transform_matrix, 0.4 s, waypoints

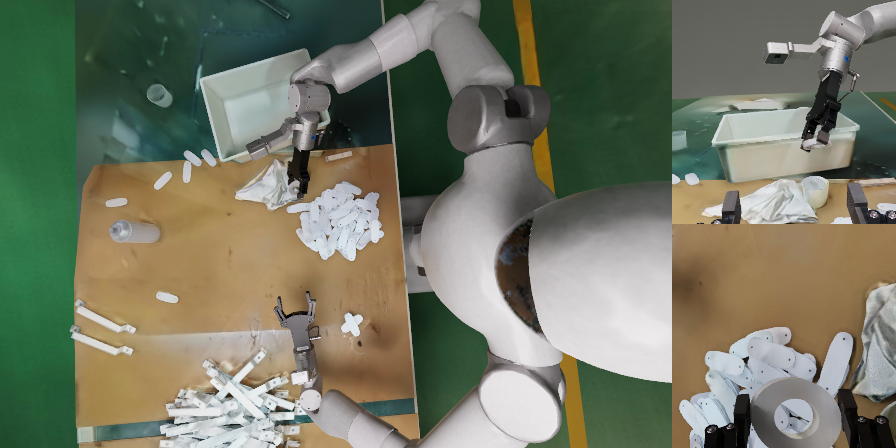R 391 -203 158, 27 65 -71, 46 -73 -50, 56. L 408 108 218, 10 -98 18, -99 -10 1, 69. Camera 287 -31 994, 0 -7 -100, -100 7 0
right matrix: 0.849 0.455 0.270 0.391 0.186 -0.734 0.654 -0.203 0.495 -0.504 -0.707 0.158; gripper: 0.056
left matrix: -0.011 -0.994 0.104 0.408 0.177 -0.105 -0.979 0.108 0.984 0.008 0.177 0.218; gripper: 0.069

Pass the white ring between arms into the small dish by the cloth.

right matrix: 0.776 0.541 0.323 0.370 0.433 -0.830 0.350 -0.264 0.458 -0.132 -0.879 0.123; gripper: 0.042
left matrix: -0.010 -0.994 0.104 0.408 0.177 -0.105 -0.979 0.108 0.984 0.009 0.178 0.218; gripper: 0.071
